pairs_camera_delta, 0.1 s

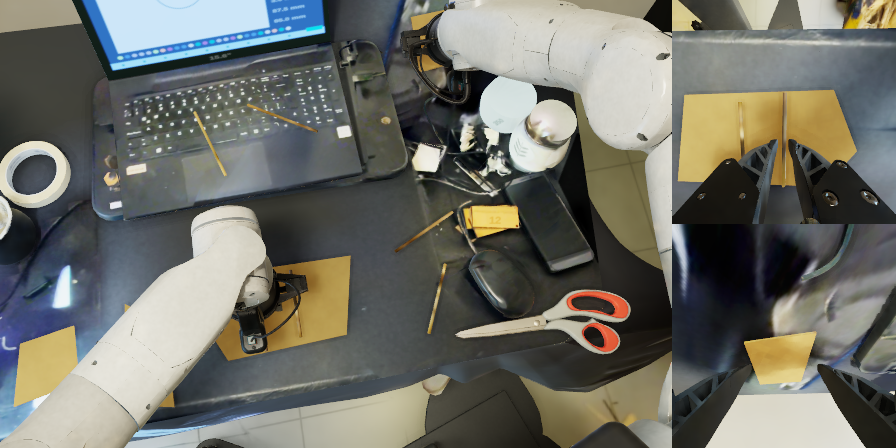R 166 -299 1096, -6 -18 98, -99 12 -4, 82. L -108 117 960, 1 33 94, -98 17 -5, 14. Camera 965, 0 -33 -94

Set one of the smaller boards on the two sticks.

R: position x=+4 y=+4 z=+12 rotation rx=-0.1 ry=+0.1 rz=+0.1 grip=+1 | L: position x=-5 y=-18 z=-12 rotation rx=+1.7 ry=-0.6 rz=-0.2 grip=+1
